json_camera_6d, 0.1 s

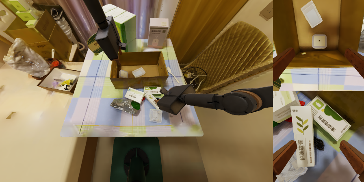R 137 34 437, -32 2 95, 75 -61 26, 62. L -91 -182 417, 20 40 90, -1 92 -40, 72. Base. Head 0 66. Camera 494, 0 -41 -91
{"right": {"position": [0.137, 0.034, 0.437], "rotation": [-0.586, -0.791, -0.176, 0.746, -0.612, 0.264], "gripper": 0.062}, "left": {"position": [-0.091, -0.182, 0.417], "rotation": [0.980, -0.074, -0.185, -0.007, 0.916, -0.402], "gripper": 0.072}, "base": [0.000, 0.000, 0.000], "head": [0.000, 1.149]}

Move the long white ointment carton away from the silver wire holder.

{"right": {"position": [0.124, 0.059, 0.436], "rotation": [-0.612, -0.774, -0.162, 0.727, -0.631, 0.271], "gripper": 0.062}, "left": {"position": [-0.091, -0.182, 0.417], "rotation": [0.980, -0.074, -0.185, -0.007, 0.916, -0.401], "gripper": 0.072}, "base": [0.000, 0.000, 0.000], "head": [0.000, 1.147]}
